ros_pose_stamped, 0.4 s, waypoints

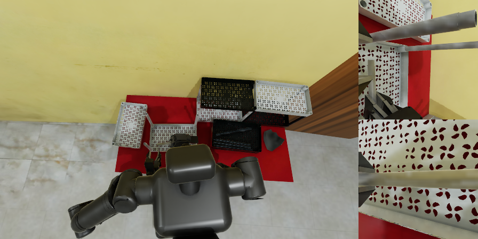R 262 76 55, 7 36 -93, -100 3 -6, 17. L 193 181 142, 86 -8 -50, -9 -100 0, 46. Camera 25 26 1290, 31 -2 -95, -9 -100 -1
right_pose: {position: {x: 0.2616, y: 0.0757, z: 0.0545}, orientation: {x: -0.690, y: 0.699, z: 0.108, w: 0.153}}
right_gripper: {position: 0.0171}
left_pose: {position: {x: 0.1935, y: 0.1809, z: 0.1422}, orientation: {x: 0.866, y: -0.039, z: 0.497, w: 0.021}}
left_gripper: {position: 0.0464}

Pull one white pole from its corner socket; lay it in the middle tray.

right_pose: {position: {x: 0.2660, y: 0.0793, z: 0.0445}, orientation: {x: -0.674, y: 0.717, z: 0.116, w: 0.136}}
right_gripper: {position: 0.0000}
left_pose: {position: {x: 0.1967, y: 0.1947, z: 0.1402}, orientation: {x: 0.852, y: -0.035, z: 0.522, w: 0.021}}
left_gripper: {position: 0.0458}
